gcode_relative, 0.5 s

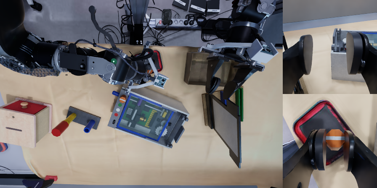R 226 18 80, 21 41 -89, 92 -40 3, 19. L 257 191 214, 95 -26 18, -27 -96 1, 39. Camera 148 1 553, 32 -1 -95, -1 100 -2

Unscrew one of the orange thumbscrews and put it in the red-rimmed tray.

T1 G91 G1 X-19.7 Y0.9 Z-29.4 A-5.1 B2.5 C-1.4 S0.0
T2 G91 G1 X0.0 Y0.0 Z0.0 A0.0 B0.0 C0.0 S40.1
